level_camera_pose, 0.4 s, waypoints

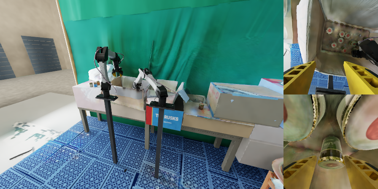R -51 598 1193, -2 99 -15, 100 1 -5, 64. L -289 288 1299, 5 96 27, 98 0 -19, 64. Camera 767, 0 38 92, 100 0 0
R487649548498599485600501495064 L428572575505596527598500481064

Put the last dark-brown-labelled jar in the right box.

R490610557502600492599497488064
